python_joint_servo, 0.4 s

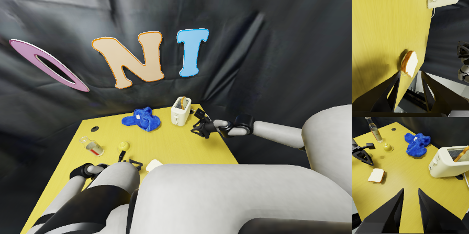R joints -23 71 -51 -140 39 28 -8, 405 -39 241, 36 68 -64, 89 -46 1, 32. L joints 48 56 36 -112 75 68 -48, 255 273 68, 34 -83 -43, 16 -40 90, 48. Torso joints 709. Base. Camera 62 61 688, 70 0 -72, 1 -100 0
right.servo_j([-0.399, 1.233, -0.886, -2.435, 0.680, 0.482, -0.137])
right.gripper.move(0.032)
left.servo_j([0.846, 0.973, 0.620, -1.949, 1.311, 1.188, -0.831])
left.gripper.move(0.048)
torso.move(0.709)
base.move(0.000, 0.000, 0.000)

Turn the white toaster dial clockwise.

right.gripper.move(0.033)
left.servo_j([0.775, 0.823, 0.642, -2.038, 1.358, 1.293, -0.672])
base.move(0.000, 0.000, 0.002)
